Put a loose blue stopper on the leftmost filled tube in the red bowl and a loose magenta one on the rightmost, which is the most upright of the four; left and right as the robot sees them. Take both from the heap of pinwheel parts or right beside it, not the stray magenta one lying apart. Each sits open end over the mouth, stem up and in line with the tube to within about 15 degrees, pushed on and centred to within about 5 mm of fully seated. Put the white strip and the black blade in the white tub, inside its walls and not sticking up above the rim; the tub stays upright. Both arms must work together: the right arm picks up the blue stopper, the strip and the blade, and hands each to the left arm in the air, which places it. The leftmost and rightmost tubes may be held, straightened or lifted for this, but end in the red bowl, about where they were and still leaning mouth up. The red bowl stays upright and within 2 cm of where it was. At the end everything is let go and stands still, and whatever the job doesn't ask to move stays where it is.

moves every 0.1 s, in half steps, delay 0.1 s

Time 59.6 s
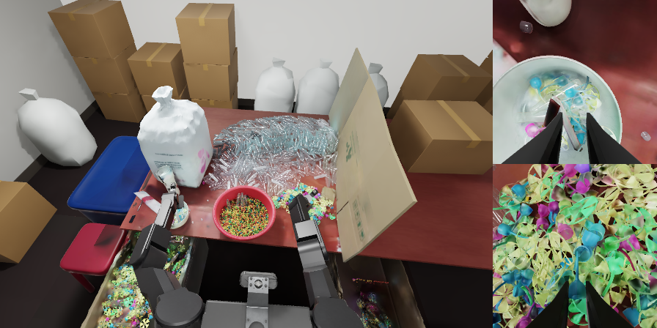C548 R582791433527585546560522423016e576733340 L403780426494593535599501516023e399722332

R491432491514484493490 L527420490508508494500
R491432491523476491490 L549430489511512487500
R483442491527470490490 L557442484511514487500
R473456482528466492490 L557450480509514487500
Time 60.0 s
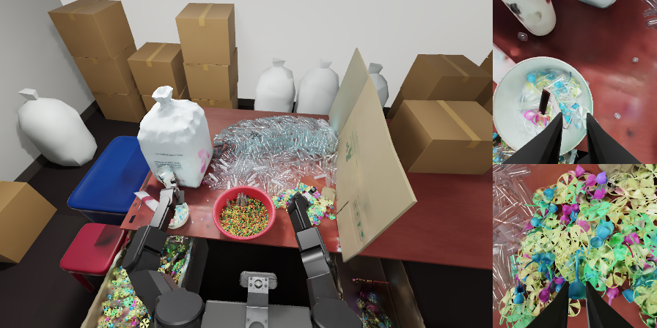C548 R578780432523579557569528434016e581740334 L410767424501592539599494511023e395721328

R475458480526466492490 L557450482509514487500
R477456479525468490490 L557448484511512487500
R479456481525470490490 L557452484509512487500
R487476485516480495490 L533470488505508492500e488488493
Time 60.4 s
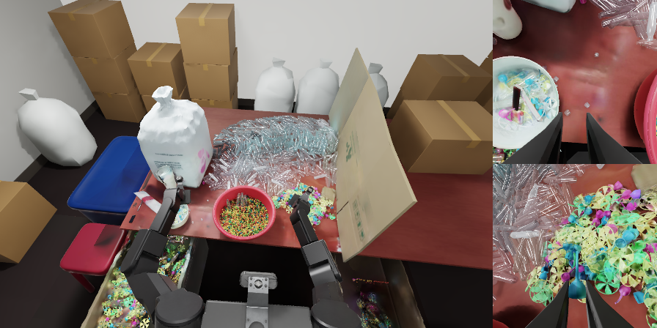C548 R571771429510567574583535457016e588747324 L424759421513589544599484502023e393722326

R487482483514480495490 L535472490505508492500e488488495
R479476483520474493490 L539466486506510494500
R489484481514482493490 L536466492508508494500
R487492479512482495490 L544468491508510494500
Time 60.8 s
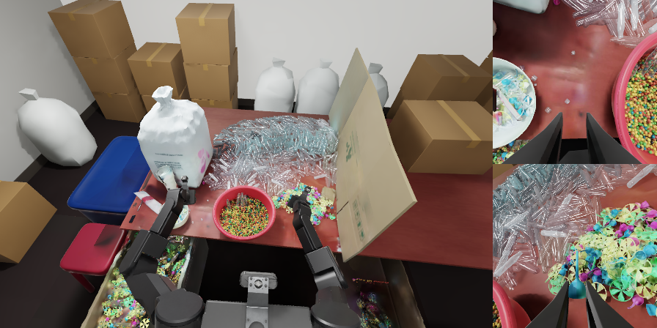C548 R566765428499556583590537476016e593749319 L432755419522587545597478495023e393722325

R473482484518474495490 L555470488507510490500
R485490483512482495490 L546476491505508492500
R487496481512482493490 L558482490505510490500
R475488482518474493490 L571482489505512488500e511504509
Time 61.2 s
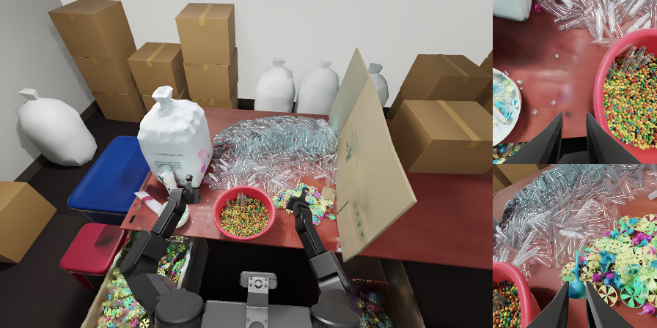C548 R561761426488546588593537493016e596750315 L439750417527584547596474490023e393723325

R483498481510482495490 L560484490505510490500e506500508
R485502483512482495490 L558484490506510494500
R469492484518474493490 L570480492505510490500
R487506483510482493490 L563482490503512492500
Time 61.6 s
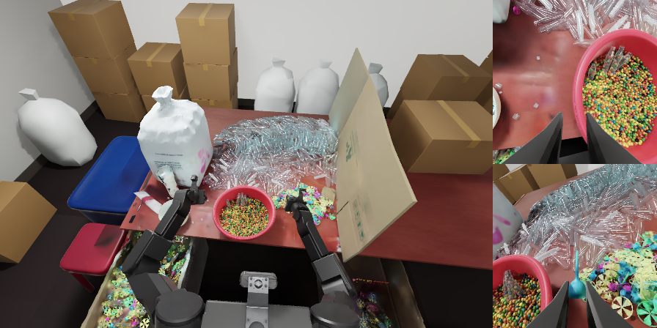C548 R554756425474535590593534513016e599750313 L449748416535580549594469485023e395724326

R485506485510482493490 L567482490505512490500
R471500484518474493490 L566482492505510490500
R483510487510482493490 L558486492503510492500
R489518489508484494490 L565484490505510490500
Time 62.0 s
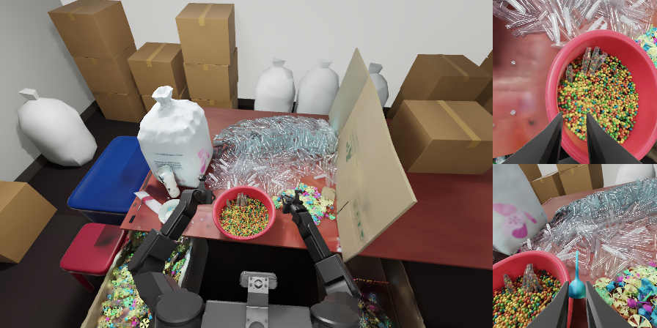C548 R547752422460524589590529532016e602749312 L460746415542577548591464478023e398726328

R477508489516476493490 L565484490505510490500
R486512493508484494490 L559488488503510492500
R488512497509486491490 L563488488503510492500
R476496496519476491490 L567488488505510490500
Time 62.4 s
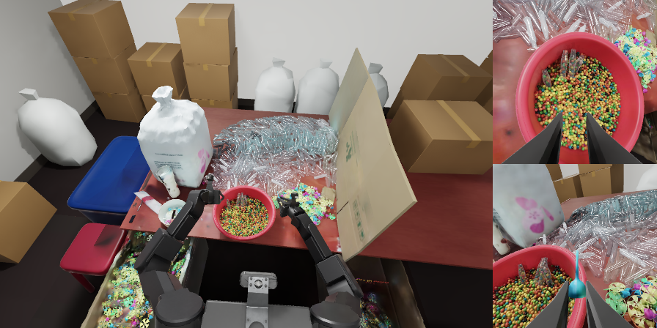C548 R541753420448517584585524547016e603748312 L470743414548573549588460473023e403729331

R486502501511484491490 L557490488503510492500
R490504505511486491490 L563492484503512492500
R476500498519476491490 L565490486503510490500
R484506501511484491490 L559492486501510492500
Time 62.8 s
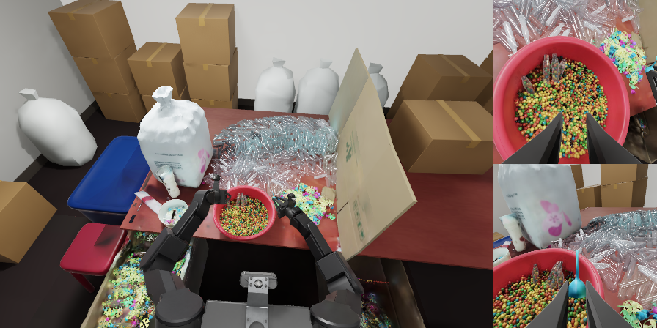C548 R534751418436508576576516563016e604745314 L480741413554568549584457467023e407731333

R488506505511486491490 L565492484503512492500
R472502496520476493490 L565490486505510492500
R480504501511484491490 L555492487501508492500
R482504507509486491490 L563490484501510492500
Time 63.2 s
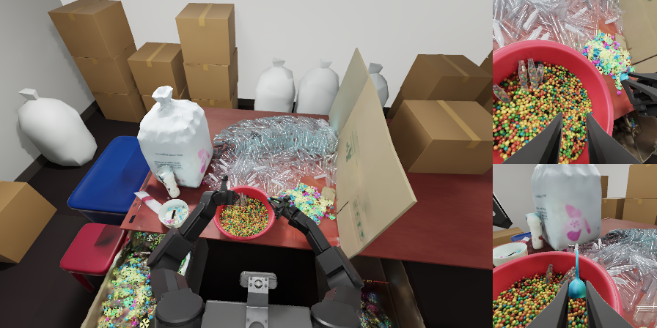C548 R528750416425501566566505575016e603742319 L491739412561564548579453462023e412734335

R466500496518476493490 L561490488503510492500
R468504502512482493490 L555492488503510492500
R470500504510486495490 L550498495502508494500
R470502498514482495490 L538504502502504496500
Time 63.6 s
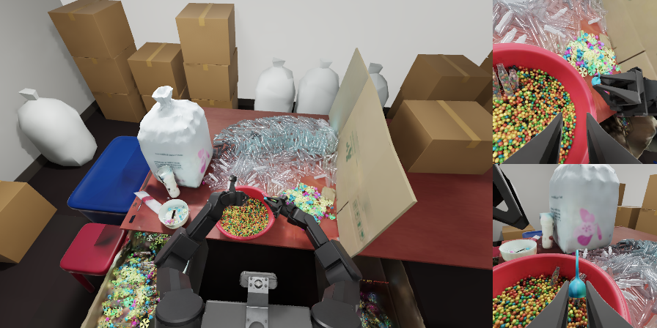C548 R523749416417497556556495582016e602738324 L501738410566559546575450456023e418736337

R470504500512482495490 L540508501
R478502505508488496490 L530506502500504498500
R490504505504496496490 L519508509
R496508502 L511512511
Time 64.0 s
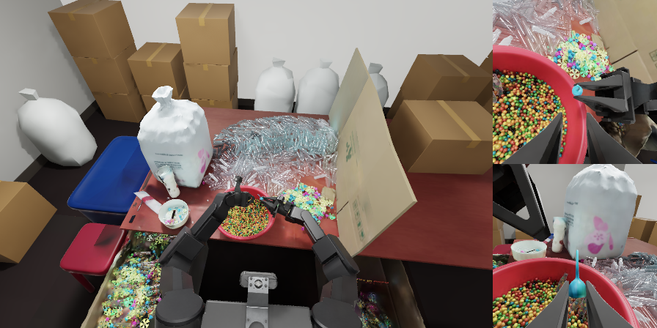C548 R519748415412494547548488587016e599735328 L508738410569557544572449453023e422737338

R498508500 L513514511
R498508500 L515510509
R498508500 L513510511
R498504500 L513508511
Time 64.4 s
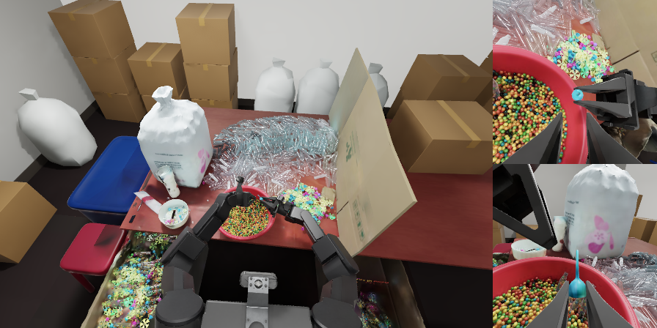C548 R518748415412495547547488587016e599735329 L510741411569557544572448454023e423737339

L511504509
L506500508
L502496506
L502494506
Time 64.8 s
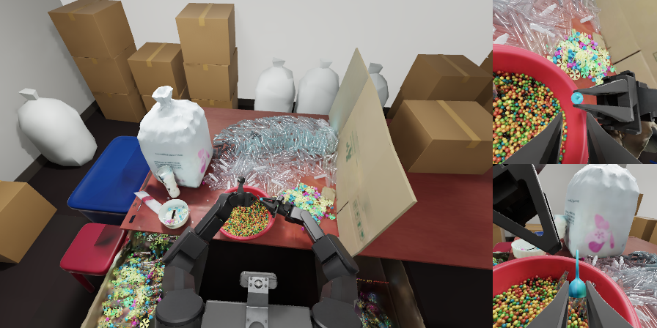C548 R518749415412495547547488587016e599735329 L511742412569557544572448454023e425738339

L502494506
L502494506
L502494504
L502498502
hold
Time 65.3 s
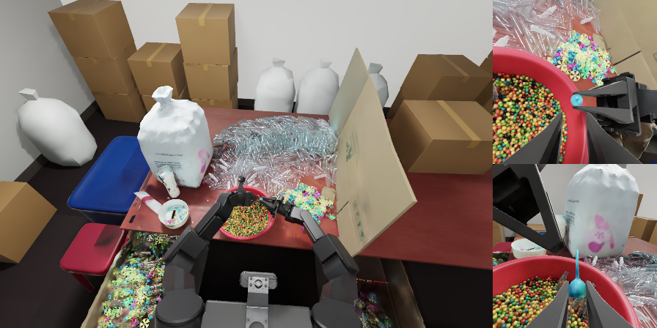C548 R518749415412495547547488587016e599735329 L511742412569557544572449454023e425737340

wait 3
L506502504500500498500
L512504507500498494500
L517508509499498492500
L516510507498500492500
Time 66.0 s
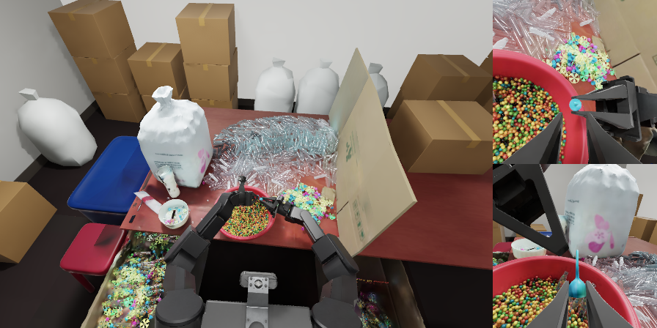C548 R518749415412495547547488587016e599735329 L513742413570556545572448454023e426738340

L510516503496498494500
L508514503496498496496
L508512503
L506512502
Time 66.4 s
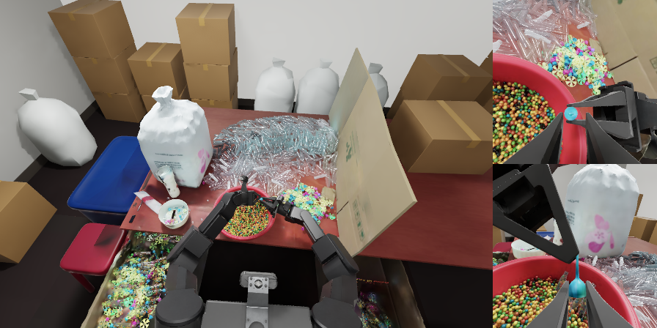C548 R518749415412495547547488587016e599735329 L516743415571554545571446454021e429738340

L504514502
L508512501
L506512502
L502508500
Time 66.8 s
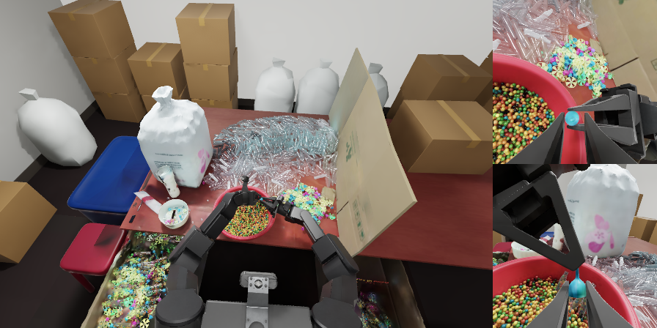C548 R518749415412495547547488587016e599735329 L517744416571554545570446454019e430739341

L498506498
L498504498
L498504498
L498504498
L498504498
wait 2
L496504498
L494506498
L494506498500500498481
L494506496498500500481
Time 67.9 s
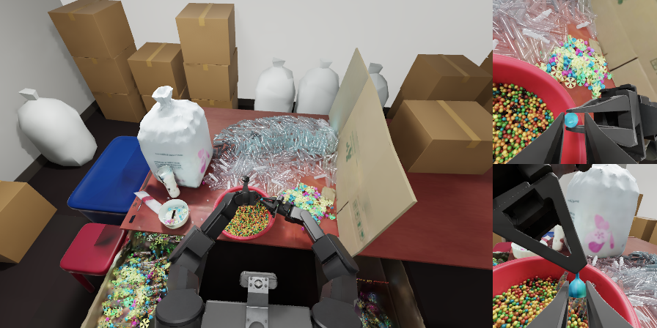C548 R518749415412495547547488587016e599735329 L517744416571553545570445454013e431739341

L496508494498500500493
L498504494
L500504494
L500504494
L500504494
L500504494
L500502496
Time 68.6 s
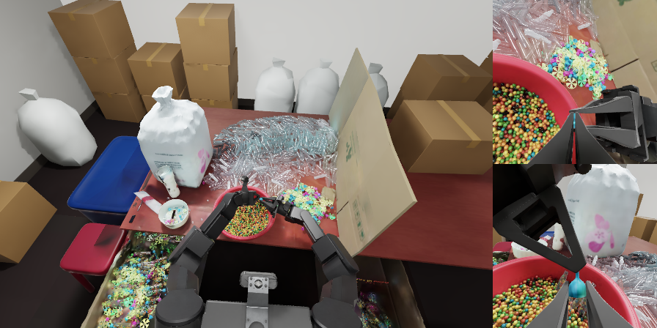C548 R518749415412495547547488587016e599735329 L517745416571553546570445455001e430739340

hold
hold
R502498502500500500517
R502500502500500500517
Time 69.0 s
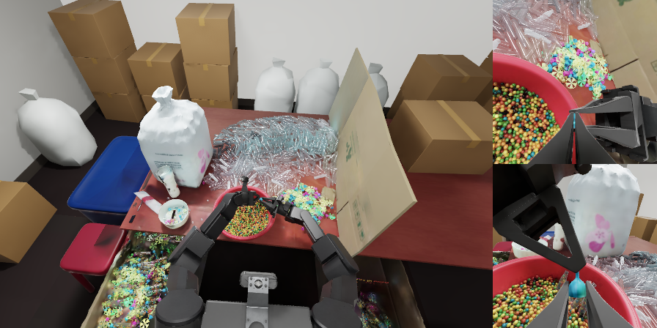C548 R518749415412495547547488588017e599735329 L517745416571553546570445455001e430739340

R500498502500500500515
L496498506
L496498506
L496498504
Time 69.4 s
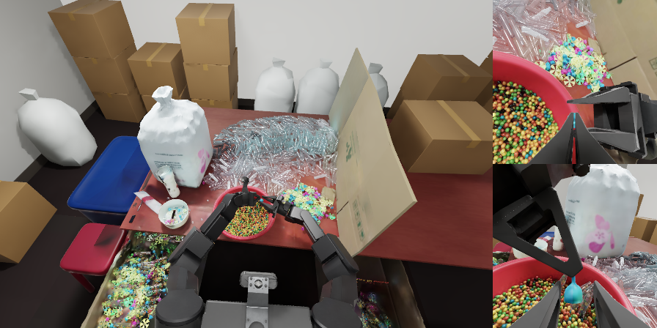C548 R518749415412495547547487587031e599735329 L517745415572553545569444454001e430740340

L496498504
R514502493 L496498504
R527502486 L496500504
R545510487494506496500 L481498511497494508499
R564514494490514493500 L463492518495490516499
R551524509485518491500 L444492528497488522499
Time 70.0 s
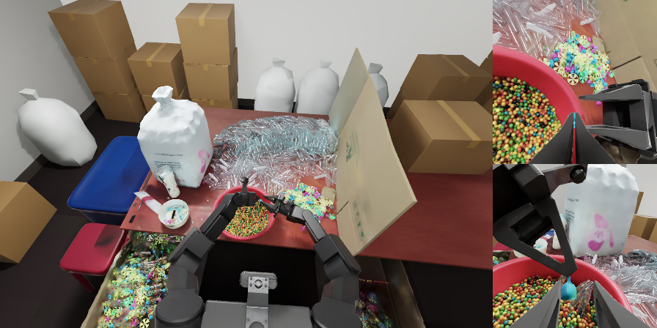C548 R521748415413498548548488587031e601734328 L515747416569557545573446458001e430739340

R527528520483520491500 L436496532498486524499
R509516517488514495500 L451504523495488518499
R499510514488512497500 L453514523495488516499
R493514520486514495500 L442526528493486522499
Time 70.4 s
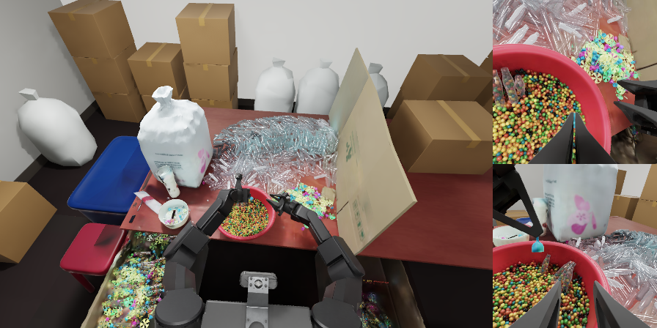C548 R528752420420510560559492580031e603735326 L505747420556568548583455466001e426733343

R491508519490512497500 L440526528493486520499
R493508522488514497500 L436522532493486520499
R500510528486518495500 L436524530493484522499
R500504526490514495500 L442522530493486520499
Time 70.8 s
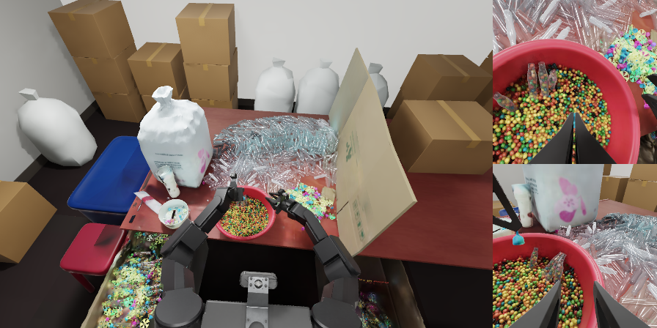C548 R528756425429521567568497573031e600736327 L494753424541577548591467476001e424730344

R496500528490512495500 L440524528493486520499
R502502536488518495500 L434526530493484522499
R502502532488516497500 L438522526493486520499
R499502514494506500500 L444522528493486518499
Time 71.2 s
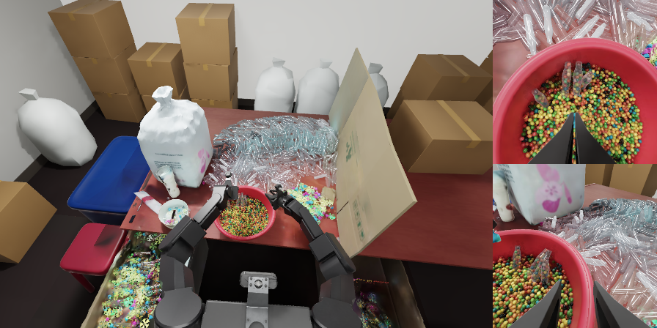C548 R528757432438530572575499566031e597735330 L483758428525584547597479486001e423726346

R502500506 L454522527495488516499
R508500503 L459520525495490514499
R506500502 L471518518495492510499
R506500502 L485508513498494506499
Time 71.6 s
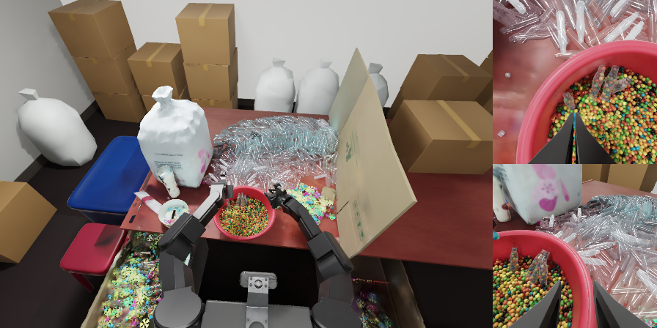C548 R527757433439531572576500565031e595735331 L473763432513588545599489494001e423723348

R506500502 L497508512
R506500502 L505510514
R504500500 L507514514
L515512511498500500499
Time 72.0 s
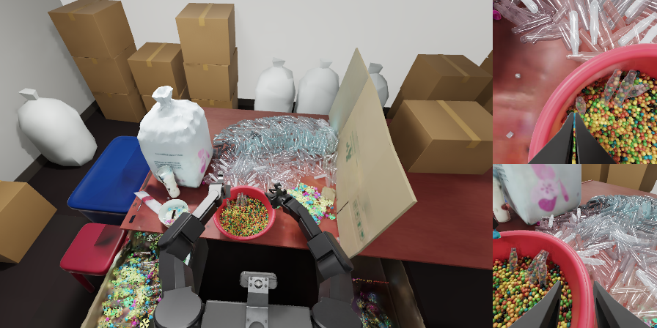C548 R528757433439531573577500564031e595735331 L469765434509589545600492496001e423722348

L521510509
L521508511
L519506509
L516500507
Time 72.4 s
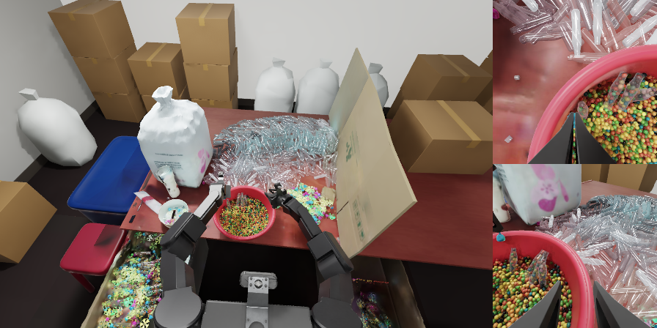C548 R528757433439531573577500564031e595735331 L469768436508589545600493497001e425722349

L520496505
L522494505
L522494503
L522494503
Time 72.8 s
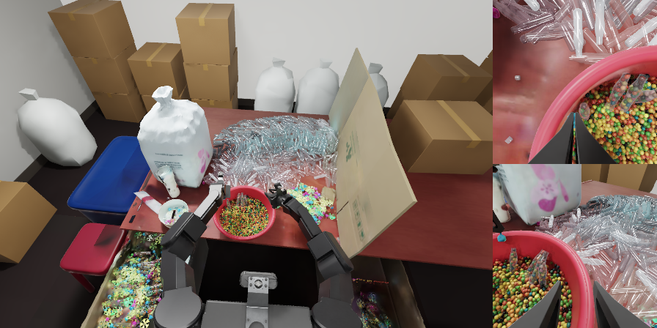C548 R528757433439531573577500564031e595735331 L469769436508589544600493497001e425722349

L516494503
L506496502
L500500500
hold
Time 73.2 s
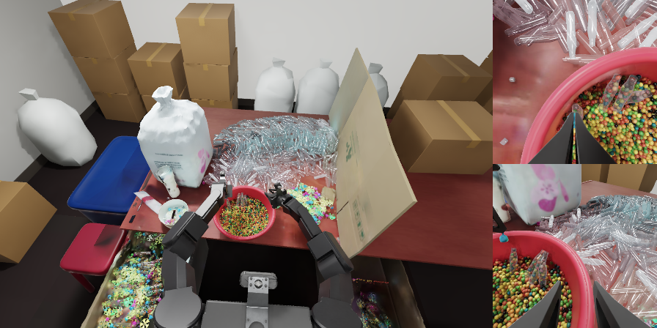C548 R528757433439531573577500564031e595735331 L471768436509589545600492496001e427722350

hold
L502506504502500504499
L505510510504500506499
L509514509504502508499
L510512507504502508499
L506508506504502506499
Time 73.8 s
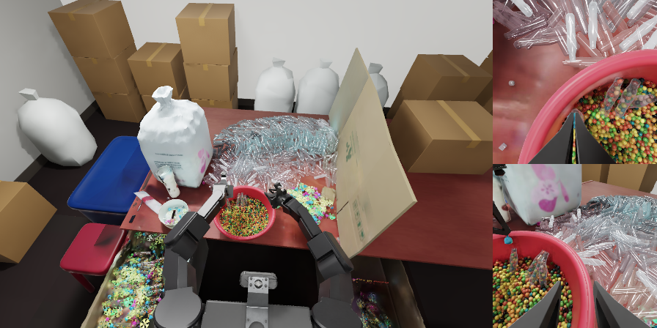C548 R528757433439531573576500564031e595735331 L472770438507588547600495496001e428722350

L504510502
L502512498
L501516492
L505518490
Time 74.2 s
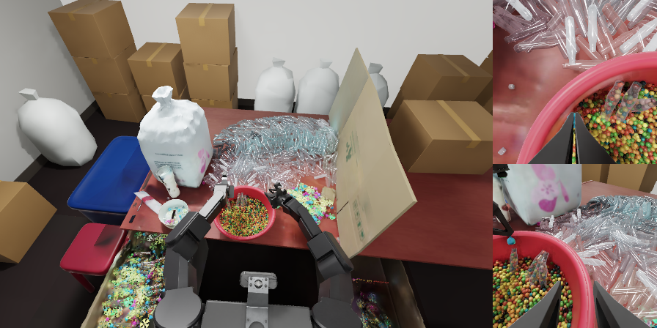C548 R528757433439531573576500564031e595735331 L472770439506587549600496495001e429723351

L505516490
L505516490
L505514492
L505512492
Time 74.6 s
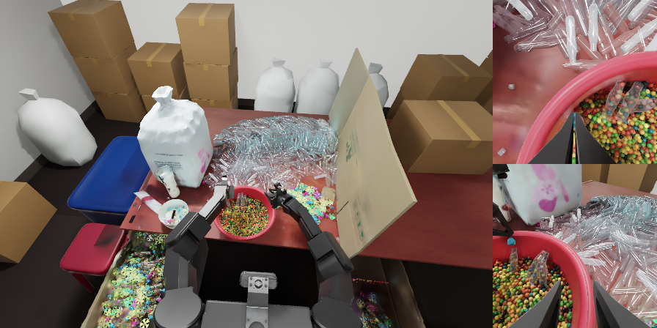C548 R528757433439531573576500564031e595735331 L472771439505587549600496495001e429723350

L507512492
L507512492
L505510492
L504504496
hold
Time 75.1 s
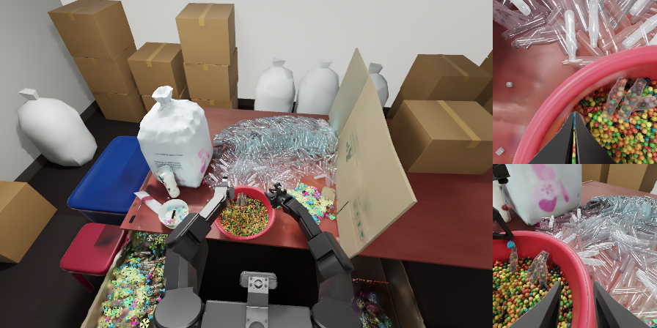C548 R528757433439531573576500564031e595735331 L473773438505588548600497495001e429724350

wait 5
L500502500
L498504500
L500506500
L498510500
L498512498
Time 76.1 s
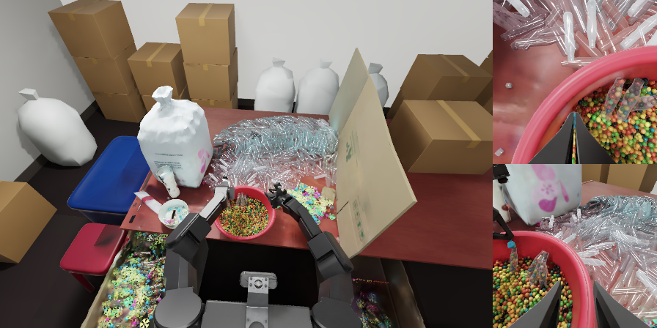C548 R528757433439531573576500564031e595735331 L473772438505587549600497495001e429724350

L500514498
L498514500
L498514500
L494512502
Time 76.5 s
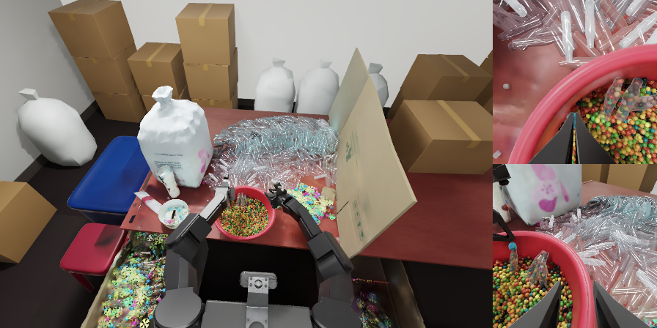C548 R528757433439531573577500564031e595735331 L474773438506587549600497494001e430724350

L492514502
L492514502
L492512501
L494510500
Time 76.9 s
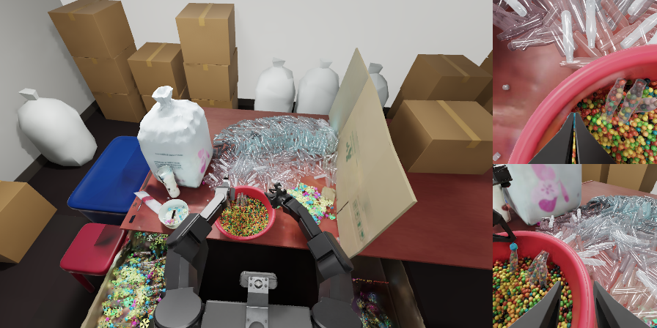C548 R528757433439531573576500564031e595735331 L473774438505587549600497494001e430724350

L494508500
L494508500
L496508500
L496506500
hold
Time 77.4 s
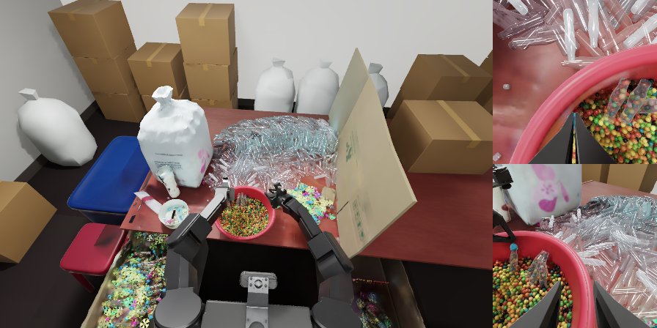C548 R528757433439531573577500564031e595735331 L473775438505587549600497495001e430724350

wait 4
L502502498
L502504496498500498499
L504506496
L502506496496498498499
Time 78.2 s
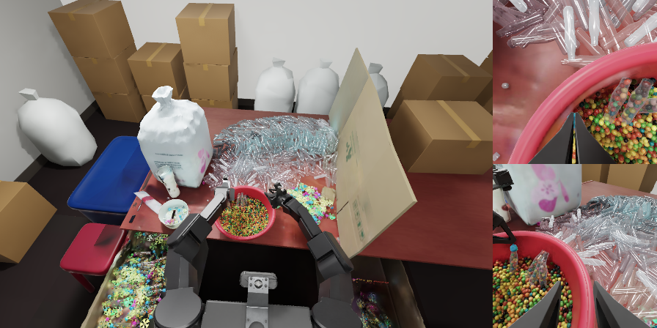C548 R528757433439531573576500564031e595735331 L473776438505587548600497495001e431725350

L504510494
L504512494
L503512492494500498499
L503516492494500496499
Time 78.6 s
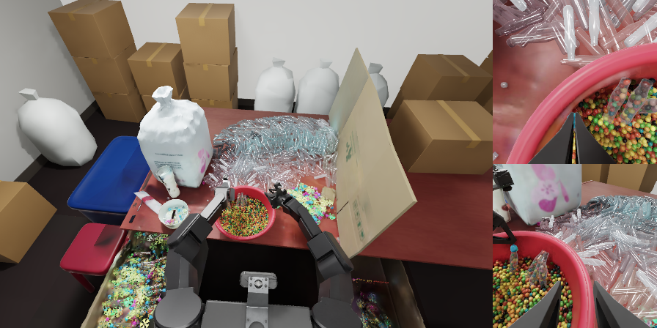C548 R528757433439531573577500564031e595735331 L473776438506588548600496495001e431725350

L503514492
L501514492
L501514492
L501514492
L501514492
L501512492
L502512494
L502512494
L500512494
L500512494
L500510494
L500512494
L500510494
L500510494
L500510494
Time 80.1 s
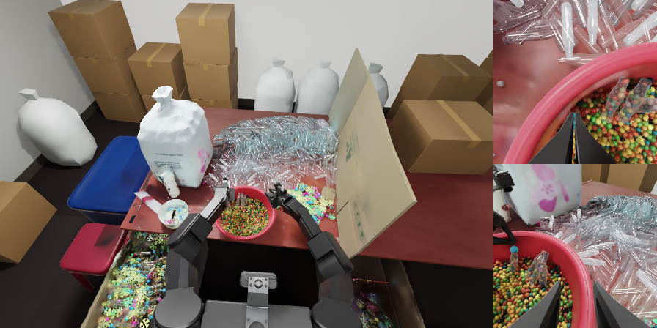C548 R528757433439531573577500564031e595736331 L473776438507588547600494496001e431725350

L500510494
L500510494
L500510494
L500510494
R508500498496508504500 L500508494
R518498495493516510500 L500508496
R521500485489522517500 L500506496498500502515
R527510480485526521500 L500506496498500502515
R525508478485526523500 L498496494500500502512
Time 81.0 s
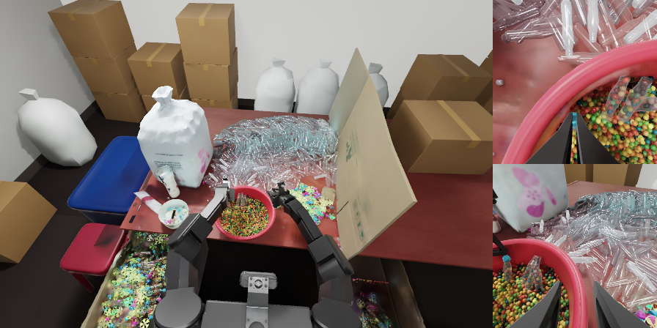C548 R532756433447531579584510553031e596739327 L474778437507589545600494496009e431725350

R527502480485528523500 L494468502
R521496481485526523500 L494456496
R515496479487526523500 L492446495506502502500
R507496482489524523500 L483426489510508493500
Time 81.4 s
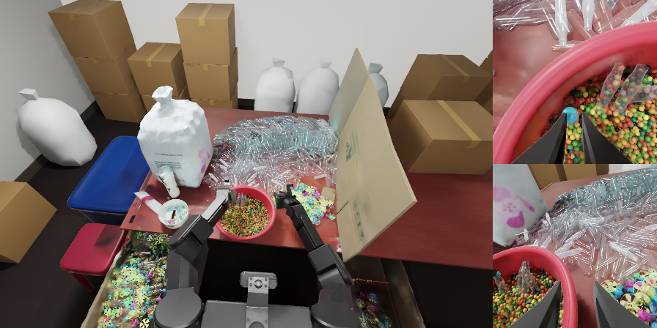C548 R542756431462534586591527530031e596746321 L476778433508591542600493496015e430726349

R495498482489518523500 L479404487515510487500
R491498487491514519500 L477402491517510485500
R497500488491516517500 L503402490519512483500
R499504486489518519500 L525406482519514479500
